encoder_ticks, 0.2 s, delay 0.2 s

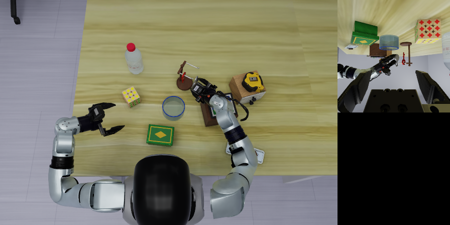R joints -38 -34 29 9 5 30 28, 419 -91 81, 73 47 -50, -69 54 -49, 40. L joints -4 55 11 -14 -31 32 -71, 263 180 131, 42 -80 -42, 89 46 0, 79. Camera -32 7 975, 35 0 -94, 4 -100 2
1613,1657,2377,2153,2109,2392,2368,40,2001,2668,2178,1891,1695,2412,1236,79

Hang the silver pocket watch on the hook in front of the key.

1583,1687,2396,2201,2102,2374,2365,29,2001,2668,2178,1891,1695,2412,1236,80
